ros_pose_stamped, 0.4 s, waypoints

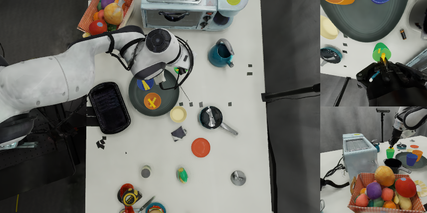R 831 27 116, 32 1 -95, -4 100 -1, 9. Camera 657 -183 938, 3 7 -100, 95 -32 0
pose: {position: {x: 0.8312, y: 0.0274, z: 0.1159}, orientation: {x: -0.023, y: 0.987, z: 0.000, w: 0.160}}
gripper: {position: 0.0095}

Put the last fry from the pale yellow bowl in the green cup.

pose: {position: {x: 0.8355, y: 0.0272, z: 0.0699}, orientation: {x: -0.023, y: 0.986, z: 0.001, w: 0.164}}
gripper: {position: 0.0000}
